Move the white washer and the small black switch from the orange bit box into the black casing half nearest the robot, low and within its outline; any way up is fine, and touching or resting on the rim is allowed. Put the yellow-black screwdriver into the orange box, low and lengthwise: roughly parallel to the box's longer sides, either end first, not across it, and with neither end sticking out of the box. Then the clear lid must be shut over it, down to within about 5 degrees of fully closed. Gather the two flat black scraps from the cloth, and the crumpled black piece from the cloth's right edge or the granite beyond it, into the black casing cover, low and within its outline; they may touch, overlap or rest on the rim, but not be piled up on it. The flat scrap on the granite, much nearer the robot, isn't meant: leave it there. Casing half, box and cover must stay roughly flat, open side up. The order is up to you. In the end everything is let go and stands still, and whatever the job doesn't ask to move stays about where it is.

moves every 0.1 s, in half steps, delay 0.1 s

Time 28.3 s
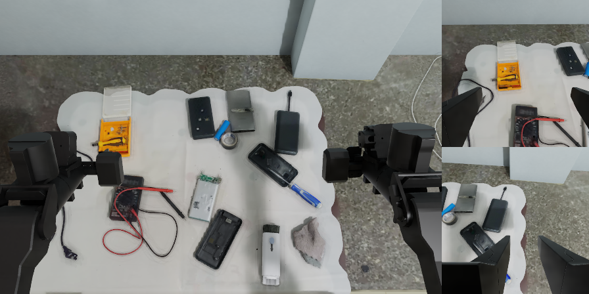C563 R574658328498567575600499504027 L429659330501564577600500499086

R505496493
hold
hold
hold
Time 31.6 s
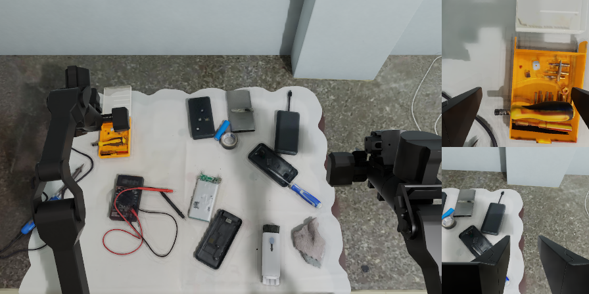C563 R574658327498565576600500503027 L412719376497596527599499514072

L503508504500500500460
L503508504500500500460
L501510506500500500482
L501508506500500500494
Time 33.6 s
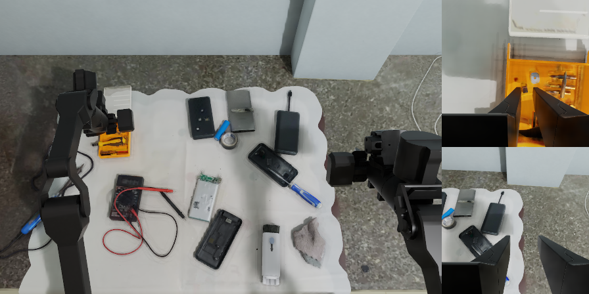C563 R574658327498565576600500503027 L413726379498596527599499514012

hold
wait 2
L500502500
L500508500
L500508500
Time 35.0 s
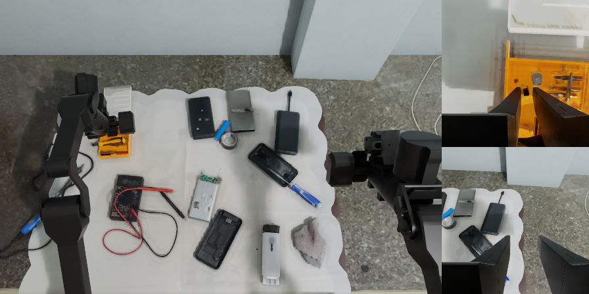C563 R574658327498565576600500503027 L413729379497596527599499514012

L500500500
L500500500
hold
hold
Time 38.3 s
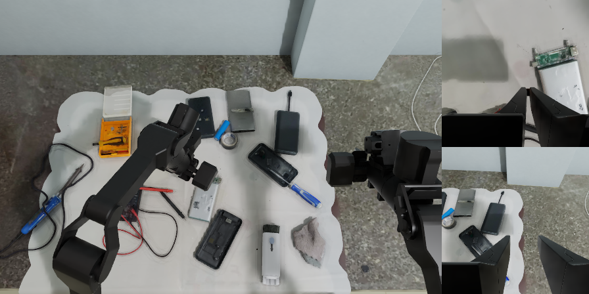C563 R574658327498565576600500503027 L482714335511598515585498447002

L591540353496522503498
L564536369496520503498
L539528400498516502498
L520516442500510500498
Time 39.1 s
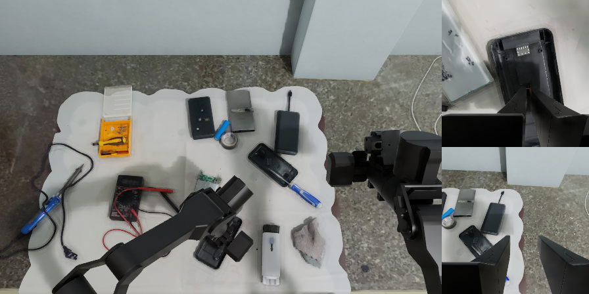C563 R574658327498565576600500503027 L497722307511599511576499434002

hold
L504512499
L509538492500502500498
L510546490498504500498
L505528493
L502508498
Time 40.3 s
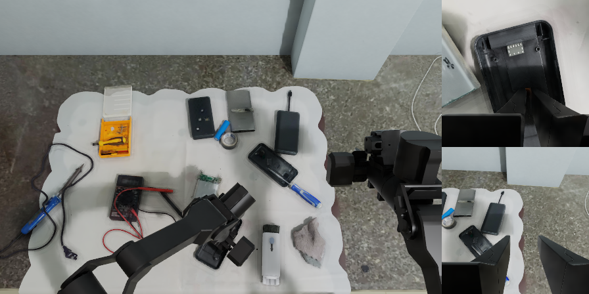C563 R574658327498565576600500503027 L499729305511599510575499433020

L500454500
L474440527504484499500
L448438550506468499500
L432438563508458499500
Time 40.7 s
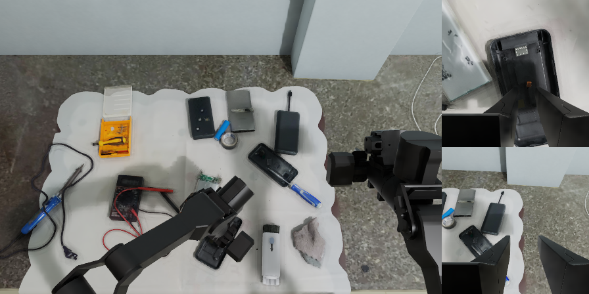C563 R574658327498565576600500503027 L494719310510599513581499441016

L434438563508460499500
L434438563508460499500
L434436561508460499500
L434438563508458499500
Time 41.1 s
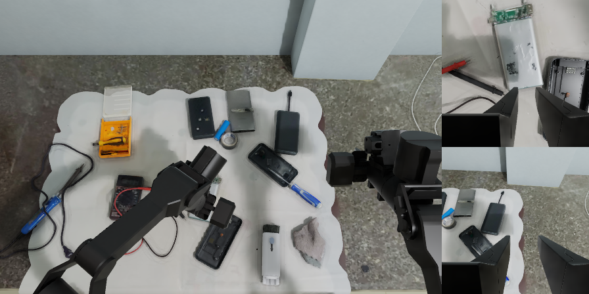C563 R574658327498565576600500503027 L480706322506598521594501466016

L434438561508460499500
L460462536506476499500
L486488511502492500500
hold
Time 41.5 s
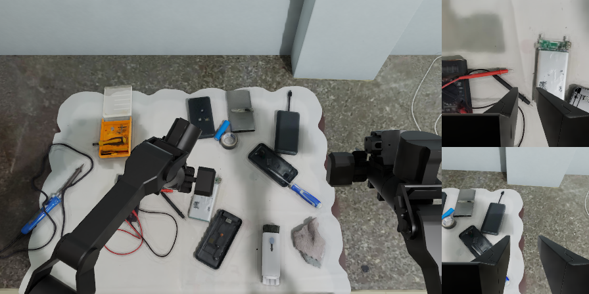C563 R574658327498565576600500503027 L472698329503597526599502484016

hold
hold
hold
L496502511
L485502541502494500500
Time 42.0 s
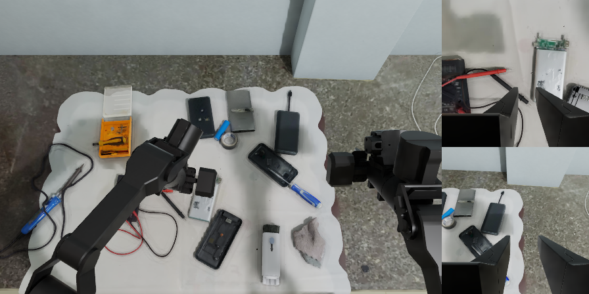C563 R574658327498565576600500503027 L472699329503597525599501484016

L464508582502486498500
L442516616504480497500
L415526637504476497500
L389536642504474497500
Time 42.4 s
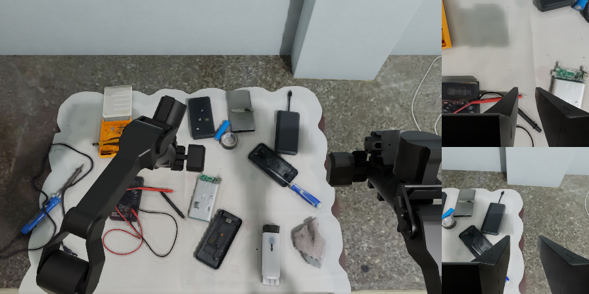C563 R574658327498565576600500503027 L461702350501596527600500496016

L363546641506474499500
L346552625506474499500
L346556601506476499500
L357554575504478499500
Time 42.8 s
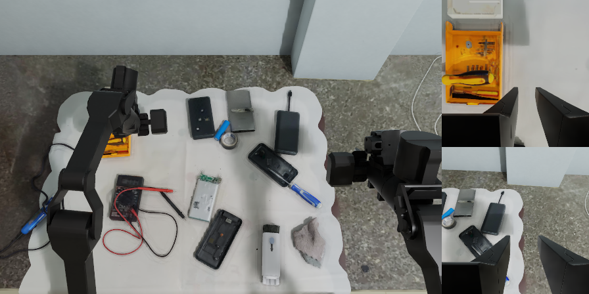C563 R574658327498565576600500503027 L431713374496595530599499515016

L387546549502484500500
L430526527502490500500
L474510511
L496502503
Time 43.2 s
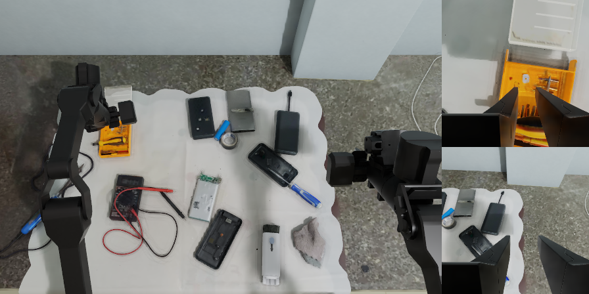C563 R574658327498565576600500503027 L415720380494595531597499523016

hold
hold
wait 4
L499522506
L501560518500502500500
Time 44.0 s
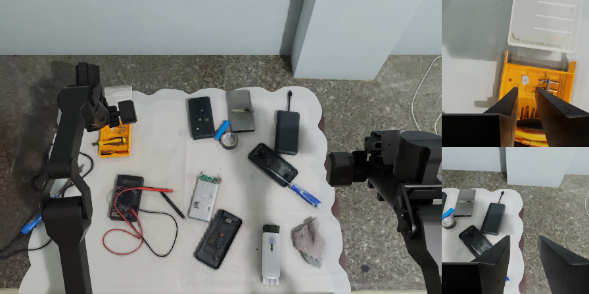C563 R574658327498565576600500503027 L415720381494595531597499523016

L500570520
L500544510
L500510502
L501494508
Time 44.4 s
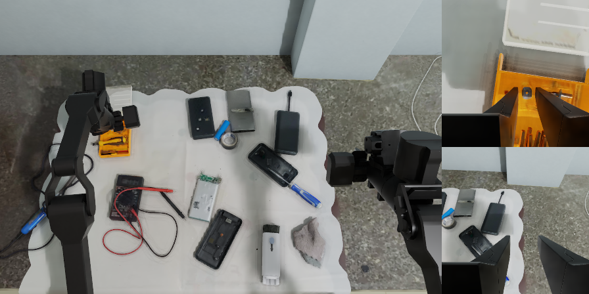C563 R574658327498565576600500503027 L415729383494595531597499522016

hold
hold
hold
hold
L500502500500502500483
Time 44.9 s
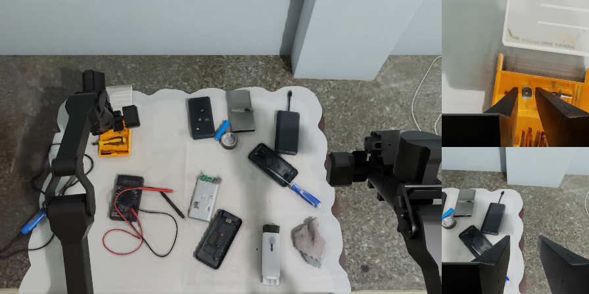C563 R574658327498565576600500503027 L415729383494595531598499522016

L500500500500502500483
L500502498500500500494
L500500500500500500494
L502464500508500501494
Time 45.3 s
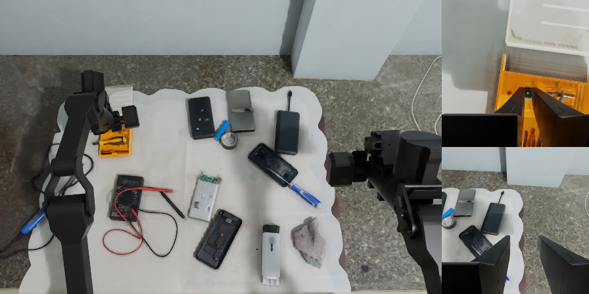C563 R574658327498565576600500503027 L415729383494595531598499522005

L500424500516500501494
L522418476509516503494
L544430453498532502494
L556444439491540504494
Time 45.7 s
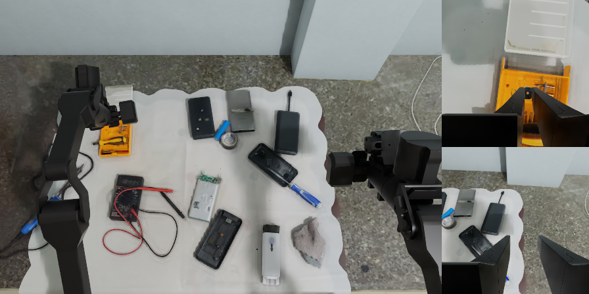C563 R574658327498565576600500503027 L419716379497593536599499511005

L558444439491540504494
L556440439491538504494
L554442439491538504494
L532464464494524501494
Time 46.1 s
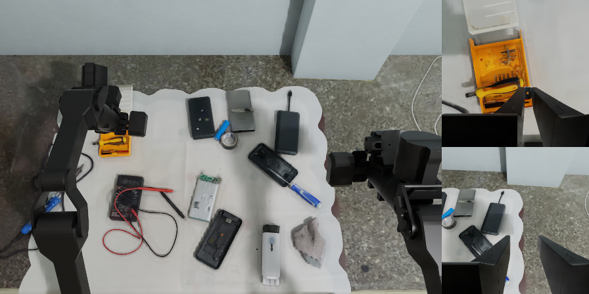C563 R574658327498565576600500503027 L431705369504596529599500484005

L510486488498508500494
hold
hold
hold
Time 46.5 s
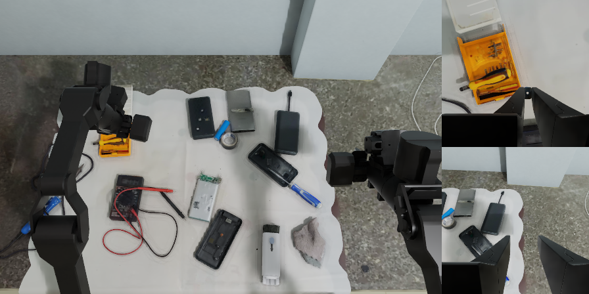C563 R574658327498565576600500503027 L432703367506596528598500480005

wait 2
L509500496
L540504487500506500494
L580514471496514501494
L615522453494520499494
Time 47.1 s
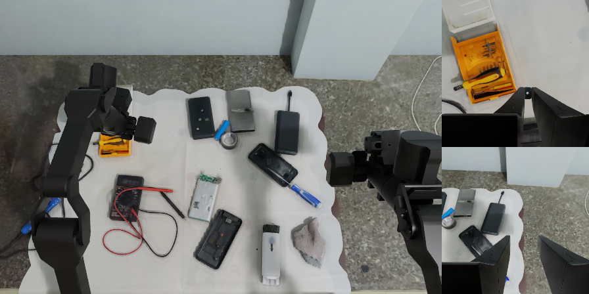C563 R574658327498565576600500503027 L440704365506596527597500476005

L638526430494522499494
L652532407494526499494
L650536385492530501494
L641540367491532504494
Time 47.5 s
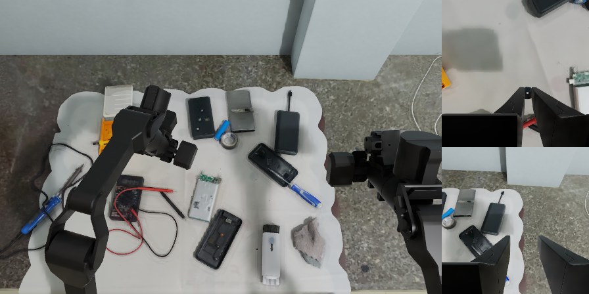C563 R574658327498565576600500503027 L469710347511597521591499459005

L624542354492530503494
L602542347492530503494
L577540352494528503494
L553536366494524503494
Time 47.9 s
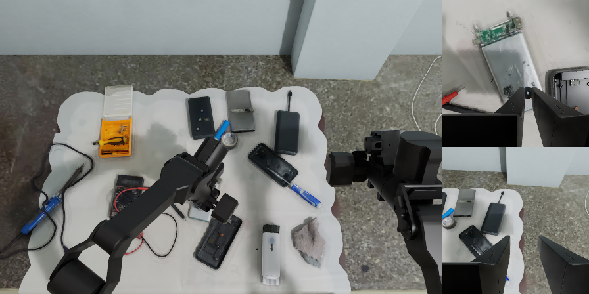C563 R574658327498565576600500503027 L491717318512598513580498440005

L535530388496520503494
L519524415496516503494
L507514450498510502494
L500506480
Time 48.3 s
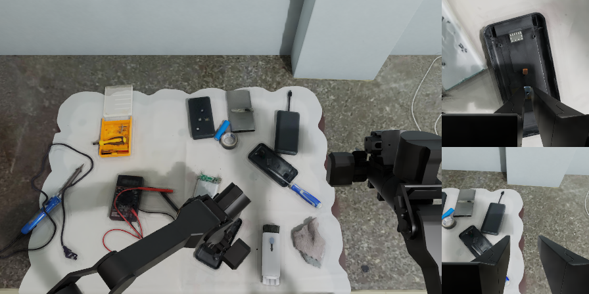C563 R574658327498565576600500503027 L496722301512599510573498431005

L499500496
hold
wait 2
L500512500
L496536501
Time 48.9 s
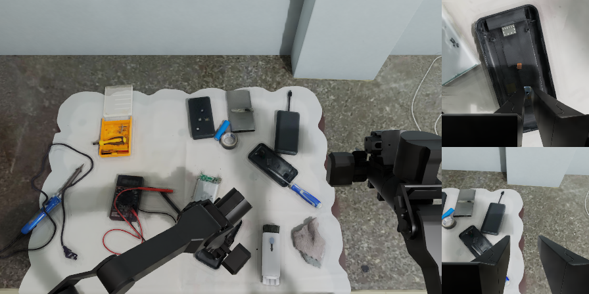C563 R574658327498565576600500503027 L496723300512599510573499431005

L496544501
L498526500
L500506500
hold
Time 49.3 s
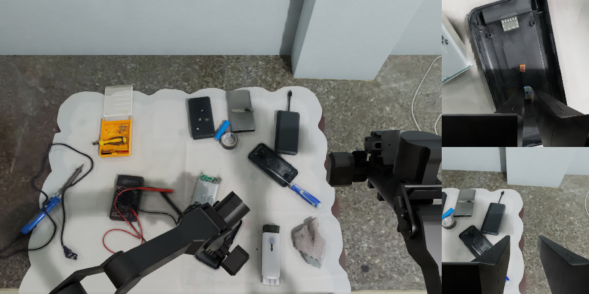C563 R574658327498565576600500503027 L495728300512599510573499432005

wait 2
L500500500500498500519
L500500500500498500519
L500478500500500500516
L500456500
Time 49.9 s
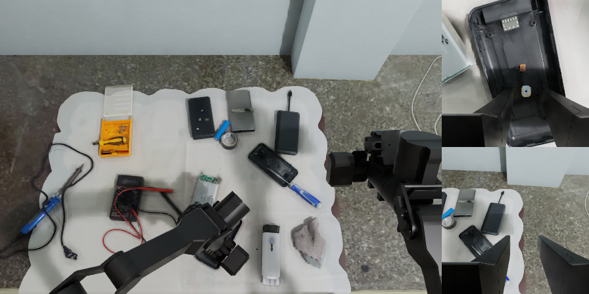C563 R574658327498565576600500503027 L495727300511599510573499432024

L474440527505516503500
L446440548508530509500
L432438561510538510500
L434438561510538510500
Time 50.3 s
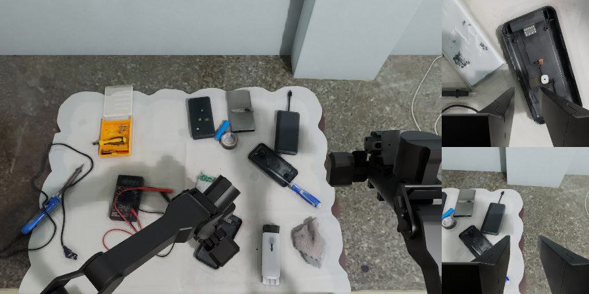C563 R574658327498565576600500503027 L487715308509599512561504421023

L434438561510538510500
L434438561510538512500
L434438561510538512500
L434438561510538510500
